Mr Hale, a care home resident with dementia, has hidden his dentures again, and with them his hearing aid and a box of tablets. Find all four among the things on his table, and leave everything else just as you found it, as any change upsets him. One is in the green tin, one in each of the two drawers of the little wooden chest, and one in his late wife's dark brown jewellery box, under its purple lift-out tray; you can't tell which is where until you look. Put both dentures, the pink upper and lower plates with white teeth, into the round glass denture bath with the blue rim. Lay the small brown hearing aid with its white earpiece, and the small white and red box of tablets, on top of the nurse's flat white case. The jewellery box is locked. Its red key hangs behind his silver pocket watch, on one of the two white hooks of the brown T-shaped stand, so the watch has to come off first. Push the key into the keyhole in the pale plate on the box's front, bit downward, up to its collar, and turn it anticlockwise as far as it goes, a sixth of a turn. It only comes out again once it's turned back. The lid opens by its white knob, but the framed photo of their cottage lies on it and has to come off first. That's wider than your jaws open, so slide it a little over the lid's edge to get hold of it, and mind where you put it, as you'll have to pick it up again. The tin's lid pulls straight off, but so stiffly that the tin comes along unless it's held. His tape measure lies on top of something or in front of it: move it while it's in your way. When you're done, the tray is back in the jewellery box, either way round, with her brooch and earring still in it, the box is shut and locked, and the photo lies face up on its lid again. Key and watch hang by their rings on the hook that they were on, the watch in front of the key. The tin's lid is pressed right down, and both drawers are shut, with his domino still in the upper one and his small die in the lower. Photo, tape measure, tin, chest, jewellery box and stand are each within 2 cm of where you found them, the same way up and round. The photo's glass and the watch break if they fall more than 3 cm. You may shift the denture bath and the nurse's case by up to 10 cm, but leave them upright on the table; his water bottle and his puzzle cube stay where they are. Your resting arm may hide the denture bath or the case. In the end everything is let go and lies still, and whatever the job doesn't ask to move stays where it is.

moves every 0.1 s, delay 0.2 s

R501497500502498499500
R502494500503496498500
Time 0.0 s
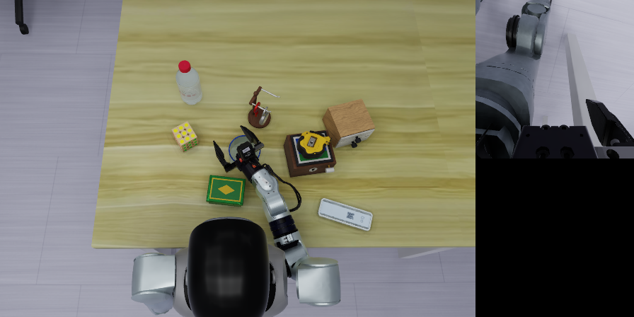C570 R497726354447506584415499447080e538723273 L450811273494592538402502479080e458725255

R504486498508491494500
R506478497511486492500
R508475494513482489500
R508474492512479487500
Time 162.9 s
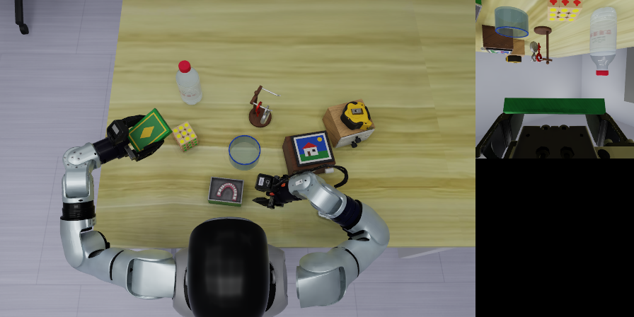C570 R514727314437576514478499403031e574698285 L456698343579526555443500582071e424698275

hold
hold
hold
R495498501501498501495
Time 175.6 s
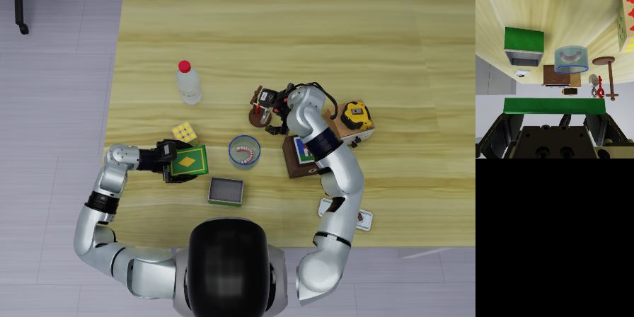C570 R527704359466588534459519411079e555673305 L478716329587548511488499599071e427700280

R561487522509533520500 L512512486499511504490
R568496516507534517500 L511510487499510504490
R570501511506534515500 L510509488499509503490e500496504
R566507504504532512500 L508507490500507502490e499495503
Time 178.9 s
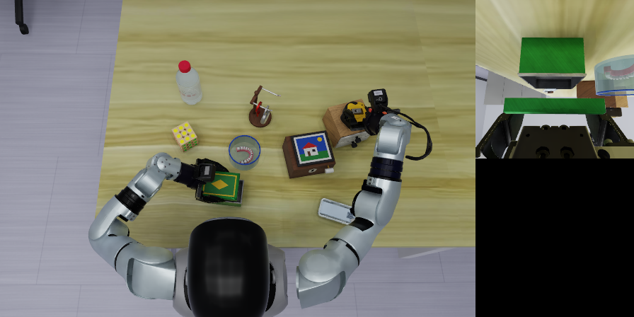C570 R581710364491570570401501487079e572683294 L499731318583554489513501599071e434705286

L501513500
L502512499
L501511499
L501511498
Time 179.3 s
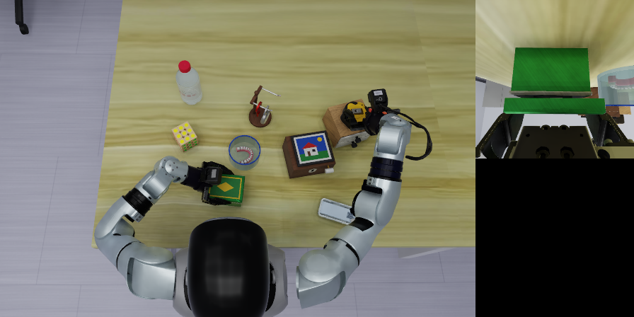C570 R581710364491570570401501487079e572683294 L500734318583555489512501599071e435707286

L500515498
L499516498
L499516498499499503490
L498515499499498504490
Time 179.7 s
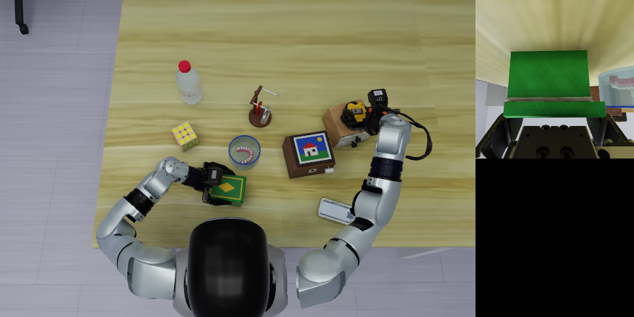C570 R581710364491570570401501487079e572683294 L501735318584553489514499599071e436707286

L497514499498497504490
L497514499498497504490
L497514499498497504490
L497514499498497504490
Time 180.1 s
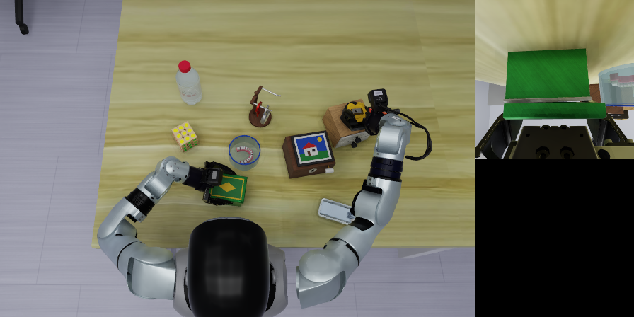C570 R581710364491570570401501487079e572683294 L501735318585552488515497599071e436708286

L497514499498497504490
L497514499498497504490
L497509498498497505490
L497505498498497505490
L497501497498497506490
L497497496498499505490
L499494498
L501495499
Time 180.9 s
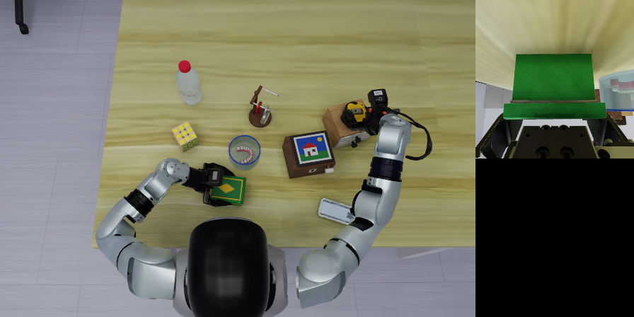C570 R581710364491570570401501487079e572683294 L500736317581557490512500599071e436707286

L501497499
L501498499
L501498500
L501499500
